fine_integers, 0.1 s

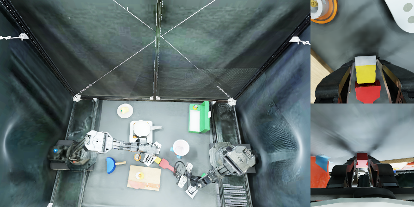R -79 -134 12, 37 64 -67, -86 52 1, 22. L -2 0 16, 0 0 -100, 86 -52 0, 35. Camera -206 16 1263, 43 -2 -90, 2 -100 3
-7898,-13420,1218,-11601,20702,5289,2183,-219,-30,1587,27330,15430,58,3532

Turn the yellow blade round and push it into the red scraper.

-7904,-13415,1222,-11615,20690,5288,0,-18,7,1956,27356,15446,87,0
